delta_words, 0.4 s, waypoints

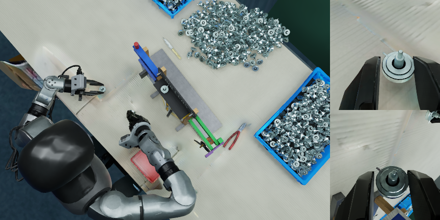R -116 936 139, -41 65 64, -63 -71 32, 24. L -243 986 242, 91 41 0, 0 1 -100, 24. Camera 1013, 0 99 16, 100 0 0

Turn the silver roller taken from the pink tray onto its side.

R right 6 up 2 away 4 tipaway 20 ccw 33 tipright 34 close 24 L tipaway 0 close 24
